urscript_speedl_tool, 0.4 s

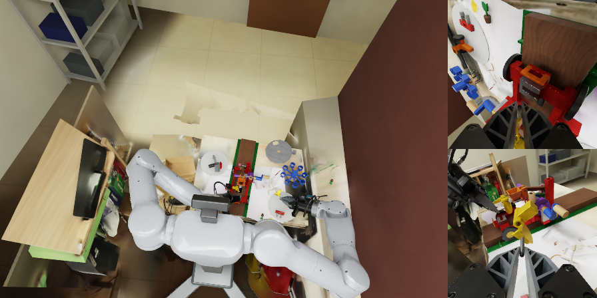R 306 1210 385, -78 47 41, 55 21 81, 5. L 92 1265 420, 62 67 41, -76 64 10, 4. Camera 1355, 2 88 48, 100 -2 0

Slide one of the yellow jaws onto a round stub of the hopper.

speedl(in_tool([0.020, -0.032, 0.045, -0.38, 0.32, 0.48]), a=5) # right
rq_move(255) # right
speedl(in_tool([0.000, 0.000, 0.000, 0.00, 0.00, 0.00]), a=5) # left
rq_move(255) # left
